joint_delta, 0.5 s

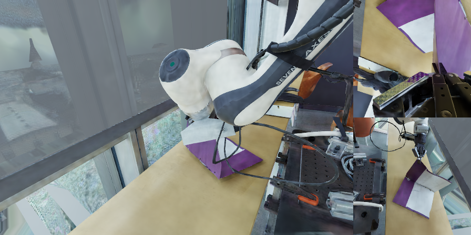R joints 64 39 -44 -114 -22 131 99, 569 87 231, 13 -68 -72, 86 44 -26, 2. Camera 316 579 517, 59 -70 -40, -79 -61 -9

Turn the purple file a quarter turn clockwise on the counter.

R456407493386597638590498
